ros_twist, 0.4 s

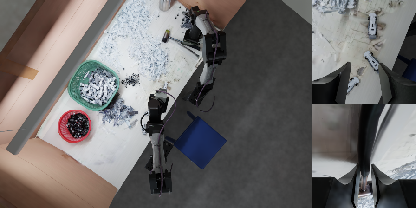R 246 -430 21, -7 28 -96, -24 93 29, 19. L 184 -38 102, 25 -68 -69, -94 -35 1, 49. Camera 156 35 1294, 3 -4 -100, -84 -54 0

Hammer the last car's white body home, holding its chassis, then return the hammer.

right_twist: {linear: {x: -0.014, y: 0.024, z: -0.002}, angular: {x: 0.08, y: 0.04, z: 0.02}}
right_gripper: {position: 0.000}
left_twist: {linear: {x: 0.000, y: 0.000, z: 0.000}, angular: {x: 0.00, y: 0.00, z: 0.00}}
left_gripper: {position: 0.050}
